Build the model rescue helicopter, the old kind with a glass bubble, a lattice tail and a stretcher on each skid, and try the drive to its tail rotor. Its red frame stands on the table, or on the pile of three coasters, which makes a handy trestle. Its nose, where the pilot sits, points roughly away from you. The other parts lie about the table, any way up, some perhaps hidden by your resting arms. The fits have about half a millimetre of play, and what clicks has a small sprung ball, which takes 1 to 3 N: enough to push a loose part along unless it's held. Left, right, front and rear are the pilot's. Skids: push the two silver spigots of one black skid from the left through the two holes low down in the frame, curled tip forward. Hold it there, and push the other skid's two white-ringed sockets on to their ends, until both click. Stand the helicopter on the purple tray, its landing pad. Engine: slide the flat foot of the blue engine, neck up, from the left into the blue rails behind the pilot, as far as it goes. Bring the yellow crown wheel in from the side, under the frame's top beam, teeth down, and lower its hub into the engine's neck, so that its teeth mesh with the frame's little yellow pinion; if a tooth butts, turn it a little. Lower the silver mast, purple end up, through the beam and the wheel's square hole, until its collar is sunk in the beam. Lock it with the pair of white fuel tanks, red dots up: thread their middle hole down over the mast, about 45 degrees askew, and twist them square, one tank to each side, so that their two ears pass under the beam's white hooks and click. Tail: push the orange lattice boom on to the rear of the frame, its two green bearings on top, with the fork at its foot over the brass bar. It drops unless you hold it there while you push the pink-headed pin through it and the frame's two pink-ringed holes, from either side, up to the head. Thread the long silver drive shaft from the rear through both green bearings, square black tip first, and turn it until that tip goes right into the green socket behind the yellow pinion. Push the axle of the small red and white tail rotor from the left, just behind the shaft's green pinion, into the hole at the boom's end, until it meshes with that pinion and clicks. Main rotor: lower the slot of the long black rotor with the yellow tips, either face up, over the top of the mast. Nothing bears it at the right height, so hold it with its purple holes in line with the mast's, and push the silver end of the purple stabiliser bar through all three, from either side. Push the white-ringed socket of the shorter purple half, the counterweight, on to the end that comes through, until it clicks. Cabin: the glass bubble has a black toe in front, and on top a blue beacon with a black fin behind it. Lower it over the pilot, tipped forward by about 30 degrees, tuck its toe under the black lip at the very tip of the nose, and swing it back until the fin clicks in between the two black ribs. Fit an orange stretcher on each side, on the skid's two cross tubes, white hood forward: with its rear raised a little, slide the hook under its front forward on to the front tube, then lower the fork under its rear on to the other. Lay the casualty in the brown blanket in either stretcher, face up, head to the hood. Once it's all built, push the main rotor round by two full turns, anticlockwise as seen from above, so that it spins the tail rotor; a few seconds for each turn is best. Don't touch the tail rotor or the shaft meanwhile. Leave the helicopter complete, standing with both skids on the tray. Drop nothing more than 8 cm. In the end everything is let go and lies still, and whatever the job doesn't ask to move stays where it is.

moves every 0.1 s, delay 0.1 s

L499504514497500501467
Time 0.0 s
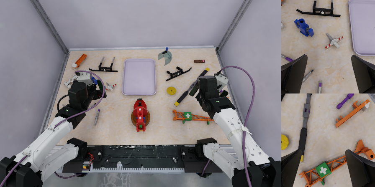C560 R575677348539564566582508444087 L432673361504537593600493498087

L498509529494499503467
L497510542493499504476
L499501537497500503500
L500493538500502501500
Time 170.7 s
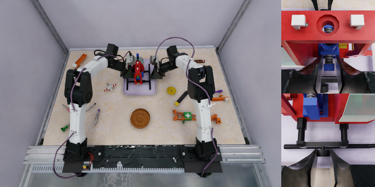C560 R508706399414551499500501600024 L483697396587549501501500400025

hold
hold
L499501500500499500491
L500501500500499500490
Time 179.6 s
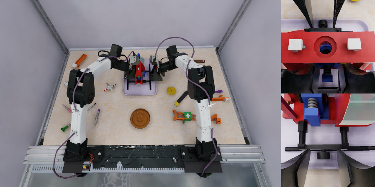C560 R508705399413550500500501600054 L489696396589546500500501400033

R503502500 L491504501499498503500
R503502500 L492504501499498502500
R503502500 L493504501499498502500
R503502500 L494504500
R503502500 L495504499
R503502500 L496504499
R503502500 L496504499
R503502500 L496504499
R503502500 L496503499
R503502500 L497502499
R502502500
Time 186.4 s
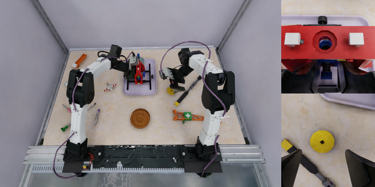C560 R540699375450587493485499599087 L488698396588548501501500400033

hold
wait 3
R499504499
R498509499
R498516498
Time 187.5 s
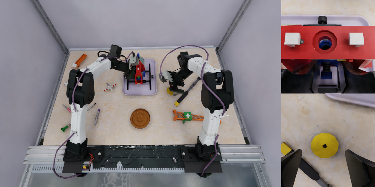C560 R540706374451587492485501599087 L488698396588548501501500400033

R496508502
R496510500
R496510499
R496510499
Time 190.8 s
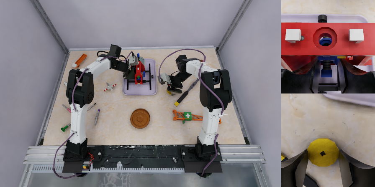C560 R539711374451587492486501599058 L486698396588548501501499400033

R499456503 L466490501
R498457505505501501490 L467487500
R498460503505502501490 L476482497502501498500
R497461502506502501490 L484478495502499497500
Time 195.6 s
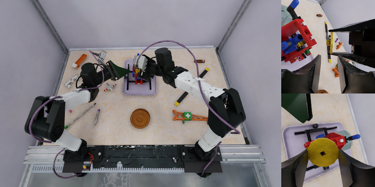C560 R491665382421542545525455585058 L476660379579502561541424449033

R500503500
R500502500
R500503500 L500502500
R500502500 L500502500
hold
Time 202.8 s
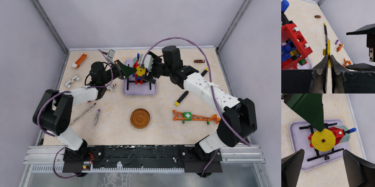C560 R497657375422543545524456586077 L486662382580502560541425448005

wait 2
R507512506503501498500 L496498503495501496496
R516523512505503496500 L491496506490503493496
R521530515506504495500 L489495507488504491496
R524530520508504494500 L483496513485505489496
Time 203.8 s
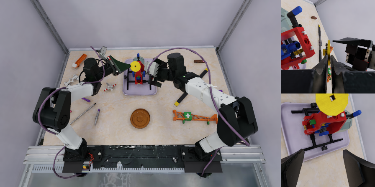C560 R507670380427546550523448582077 L476660387580501559527411464005

R514522519505505496500 L483510516483507489496
R510516515503504497500 L480515518483507489496
R504507512503503498500 L481518516483508488496
R502504510503502499500 L485515514486508490496
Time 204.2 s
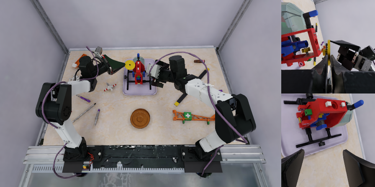C560 R510675382429547553524445580077 L469664393581502558518404479005

R502505508502503499500 L484524514485508490496
R503507507501503498500 L485527512485508490496
R503507506500502498500 L489525510488508491496
R502506504 L491528508490507493496
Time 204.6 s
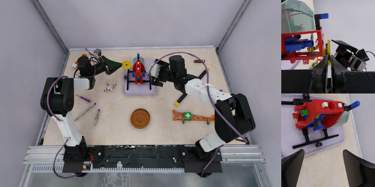C560 R510675384430545555524443579077 L464670397584502554507400493005

R501503502 L495524504494506495496
L497520504498505497496
R500497501 L497518504500504498496
R500497500 L501513503500503499496
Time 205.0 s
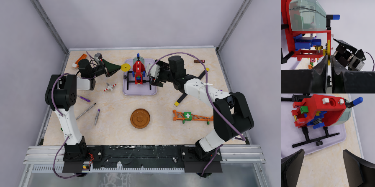C560 R511677384431547555524443579077 L462677398586502552502400501005

R500497500 L505508503
R499497500 L508505503
R499498500 L510506503
R499498500 L511506504
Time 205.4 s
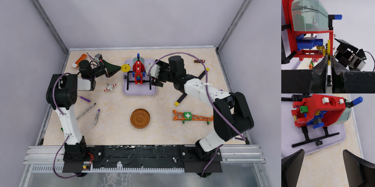C560 R511677384431547555524443579077 L462678398586501552501400500005

R499498500 L514506504
R499498500 L512506504
R499498500 L508507505
R499498500 L505508505
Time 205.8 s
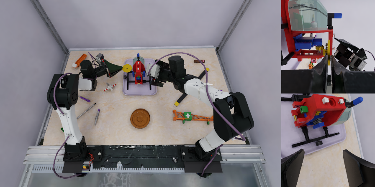C560 R511677384431547555524443579077 L464678398586501550501400500005

R499498500 L504508505
R499498500 L504508505
R499498500 L504508505
R499498500 L504507504
R499498500 L503505502
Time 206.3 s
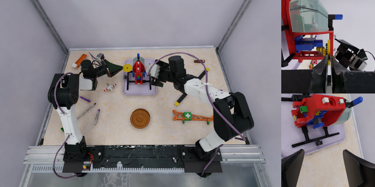C560 R511677384431547555524443579077 L465679399586501550501400500005

R500498500 L502502500
R500498500
R499498500
R499498500
hold
R499498500 L503500499500499500496
L506500499
L507500499500498500496
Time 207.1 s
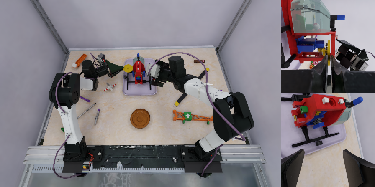C560 R511677384431547555524443579077 L465680399587501550501400500005

L508499498500497500496
L507499498501496500496
L505499497501496500496
L503500496
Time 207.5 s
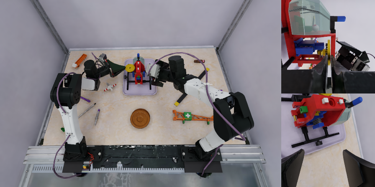C560 R511676385431547555524443579077 L469680400585501552501400500005

L500500496
L499498496
L499499496
L499499495
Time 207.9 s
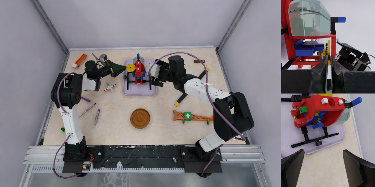C560 R511676385431547555524443579077 L469680400585501553502400500005

L499498496
L499495497
L500493499
L500492499
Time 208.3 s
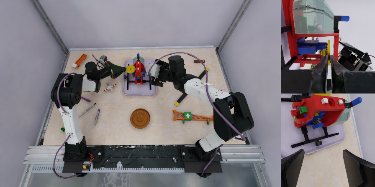C560 R511676385431547555524443579077 L469682399584502554502400501005

L500493499
L500494499
L500497500
hold
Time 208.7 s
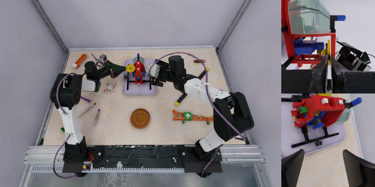C560 R511676385431547555524443579077 L469680399584501554501400499005

hold
L500502500
L500502500
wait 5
L501502500
L503501500
L504501500
L505501500
L506501500
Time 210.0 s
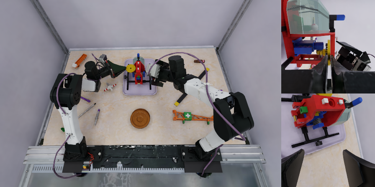C560 R511676385431547555524443579077 L469679398585501553501400499005

L506501501
L505501501
L503501502
L501501502
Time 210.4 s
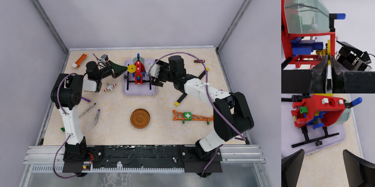C560 R511676385431547555524443579077 L471679398585501553501400499005

L500501502
L500501502
L500501502
hold
hold
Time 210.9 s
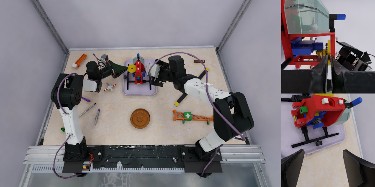C560 R511676385431547555524443579077 L471679398585501553501400499005

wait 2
L502500501
L504500500
L507500501
L509500501
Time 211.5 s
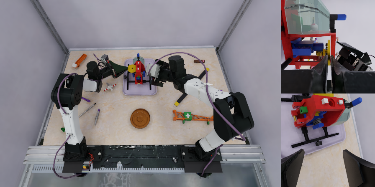C560 R511676385431547555524443579077 L472680398584501554502400500005

L511500501
L512499502
L511499503
L510499503
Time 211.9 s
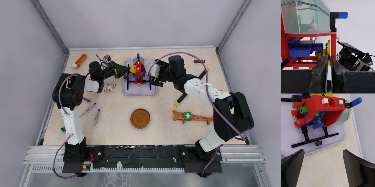C560 R511676385431547555524443579077 L476680398585501553502400500005

L508499504
L508500504
L508500504
L509500504
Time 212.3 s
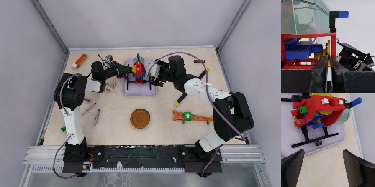C560 R511676385431547555524443579077 L478679397585501553502400500005

L506501504
L503502504
L500502504
L500502504
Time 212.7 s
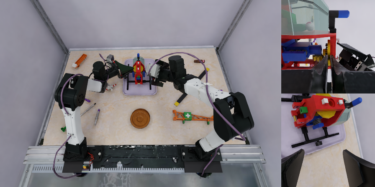C560 R511676385431547555524443579077 L480679397585501553502400500005

L500502504
L500502504
L500502504
L500502503
L500502501
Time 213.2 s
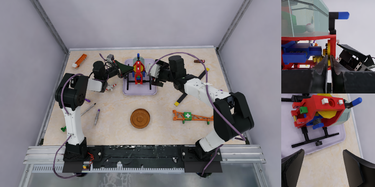C560 R511676385431547555524443579077 L480679398585501553502400500005

hold
hold
hold
hold
hold
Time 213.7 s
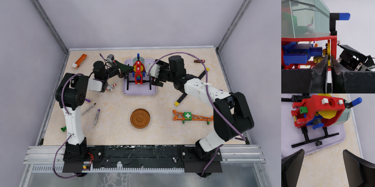C560 R511676385431547555524443579077 L480680399585501553502400500005

hold
hold
hold
hold
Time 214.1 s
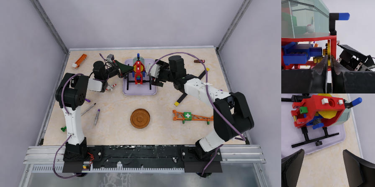C560 R511676385431547555524443579077 L480679399584501553502400499005

hold
hold
L498502500
L497502500
L497502500
L497502500
L497502499
L498502499
L498502499
L499502499
L499502499
L500502499
L500502499
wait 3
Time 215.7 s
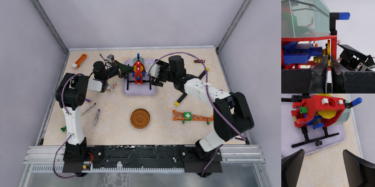C560 R511676385431547555524443579077 L480680398584501554502400500005

hold
L501500500
L502500500
L502500500
hold
hold
hold
L499500502499499500496
L497500503
L497500503
L498500502
hold
hold
hold
hold
hold
hold
hold
L500500501
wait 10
L501499499
hold
hold
hold
hold
hold
L500501499
L499502499
L499504500
L499506500
L500505499
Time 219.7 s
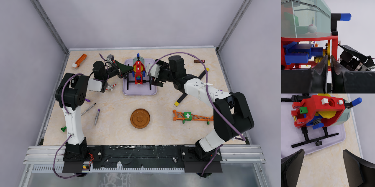C560 R511676385431547555524443579077 L480680399584502554502400501005

L500505499
L500505499
L500505499
L500505499
L500505499
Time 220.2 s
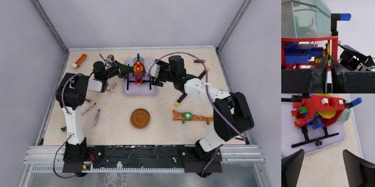C560 R511676385431547555524443579077 L480680399584501554502400500005

L500505499
L500505499
L500504499
hold
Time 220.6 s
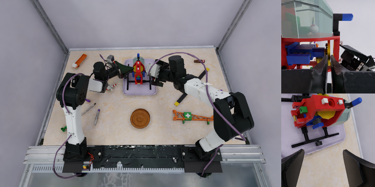C560 R511676385431547555524443579077 L480681399584501554501400500005

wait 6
L499501499499501501525
L500501499499501501525
L500501499499501500522
hold
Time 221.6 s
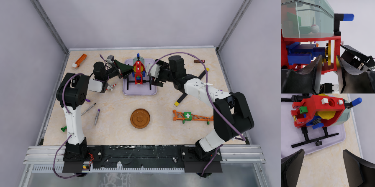C560 R511676385431547555524443579077 L480681399584502554502400501029

hold
hold
hold
hold
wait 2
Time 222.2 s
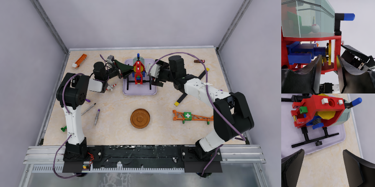C560 R511676385431547555524443579077 L480682399585502553502400501029

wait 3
L494499500
L488499499
L478499497
L471499495
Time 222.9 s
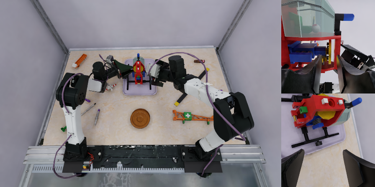C560 R511676385431547555524443579077 L478682399585502553502400502029

L470497492501500501500
L472492491503500501500
L481489488504498503500
L488485486506496505500
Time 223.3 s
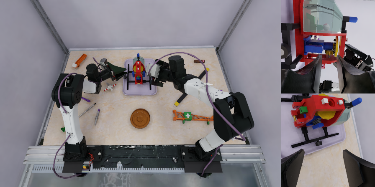C560 R511676385431547555524443579077 L468686398583506555502400507029

L490484482507494510508
L488487481506491514508
L483494478504488519506
L478500477502485523500
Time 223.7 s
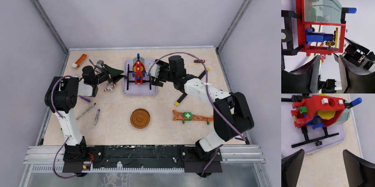C560 R511676385431547555524443579077 L465684391580510558510401504037

L476507476500486526500
L475511475499487528500
L475515475497490530500
L475520473494491531500
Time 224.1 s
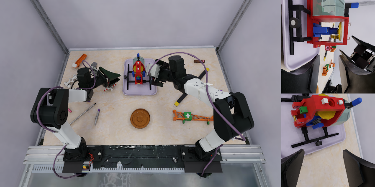C560 R511676385431547555524443579077 L459683383569525568530405504037

L475522472493494532500
L475524469491496533500
L474525467490499533500
L475524466489501533500
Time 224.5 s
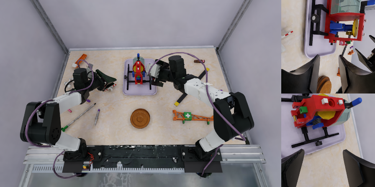C560 R511676385431547555524443579077 L452685377555544571554416511037

L478519467490504532500
L479513470491506532500
L480508471492509531500
L479507471492510531500
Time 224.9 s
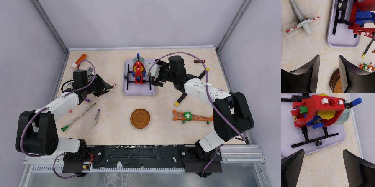C560 R511676385431547555524443579077 L446691368542565564575436517037

L479507471491512530500
L479506470491513530500
L479505471491514529500
L479504471491515528500
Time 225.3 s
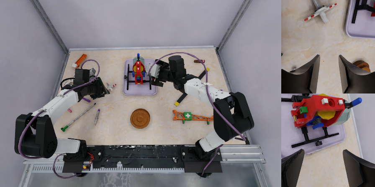C560 R511676385431547555524443579077 L441694361529579554590458513037

L478503471491516527500
L478502472490517527500
L479502472490518527500
L479502473489519526500
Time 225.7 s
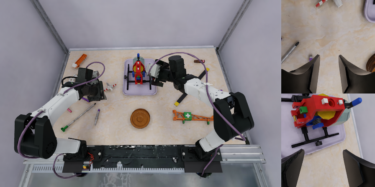C560 R511676385431547555524443579077 L436696354518588543598480502037

L478504472491513521500
L477505473493507515500
L478504475495503510500
L481503476496501507500
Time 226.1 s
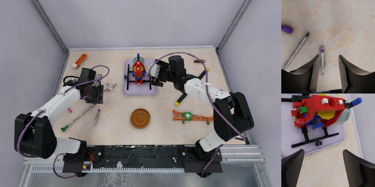C560 R511676385431547555524443579077 L431697347508593535599496490037

L486505481497501506500
L489507486498500505500
L491509488498500504500
L492509491499500504500
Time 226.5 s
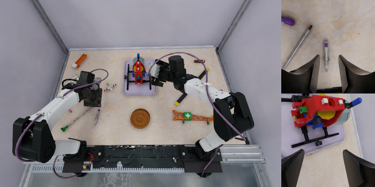C560 R511676385431547555524443579077 L429699344506594533599497490037

L493507496501500503500
L494507498502500503500
L494505499502500503500
L495502499502500503500
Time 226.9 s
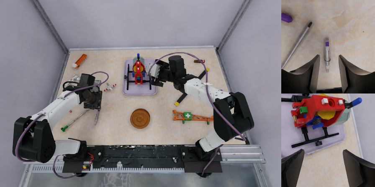C560 R511676385431547555524443579077 L429702342505595531599498490037

L495499500502500503500
L495499499501500503500
L495499499501500503500
L495499498501500503500
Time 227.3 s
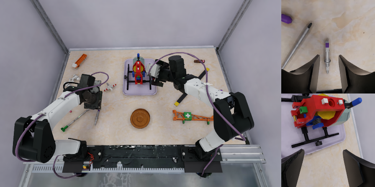C560 R511676385431547555524443579077 L428702342505595532599498490037

L495499498
L497499498
L498499499
hold
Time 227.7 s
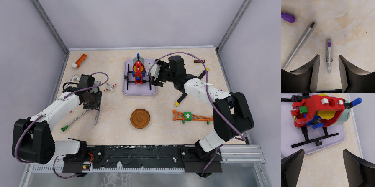C560 R511676385431547555524443579077 L427702342503594533600500490037

hold
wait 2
L501499499491500500500
L501497499484500501500
L502495499477500502500
